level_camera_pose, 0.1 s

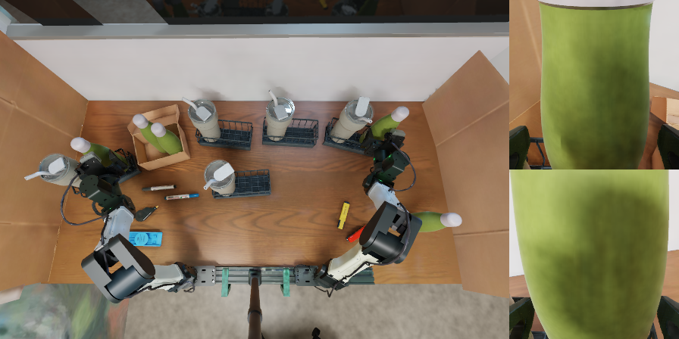R 481 818 377, 19 19 96, 98 3 -20, 83. L -550 781 261, -52 23 82, 84 -1 54, 83. Camera 981, 0 96 27, 100 0 0
R620704344519519596598503480083 L363695315448523582584499554083

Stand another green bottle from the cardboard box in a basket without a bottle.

R620693334521513597598500479091 L368690308448522582585501553090
